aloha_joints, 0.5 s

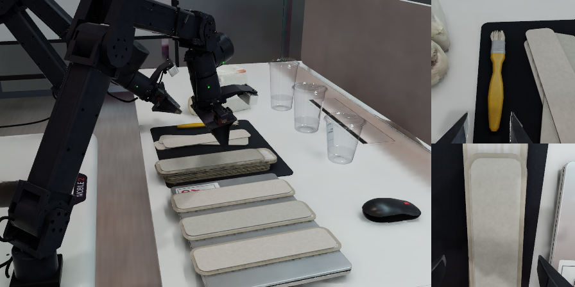R joints 45 121 107 -63 10 39, 344 6 85, 24 2 -97, 9 -100 0, 80. L joints -10 57 12 10 -8 -4, 287 276 63, 81 0 -59, -1 -100 -1, 36. Camera 143 -899 475, 19 90 -40, 98 -21 0
[-0.174, 0.991, 0.212, 0.182, -0.145, -0.072, 0.41, 0.785, 2.120, 1.859, -1.092, 0.183, 0.682, 0.91]

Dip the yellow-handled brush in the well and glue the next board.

[-0.165, 1.119, 0.208, 0.316, -0.133, -0.063, 0.41, 0.790, 2.104, 1.786, -1.038, 0.182, 0.689, 0.91]
